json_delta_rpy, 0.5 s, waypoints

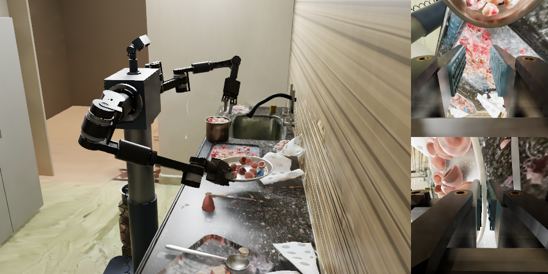R 480 -227 118, 34 75 -56, -21 -52 -83, 5. L 424 521 218, -12 -58 -81, 80 43 -42, 26. Camera 522 -1713 857, -10 93 -34, 99 11 0

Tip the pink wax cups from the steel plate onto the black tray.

{"right": {"position": {"x": -19.4, "y": 137.6, "z": -0.8}, "rotation": {"roll": 0.0, "pitch": 0.7, "yaw": -1.3}, "grip": 0.00}, "left": {"position": {"x": 37.1, "y": -58.5, "z": -23.6}, "rotation": {"roll": -4.5, "pitch": 17.5, "yaw": 21.3}, "grip": 0.33}}
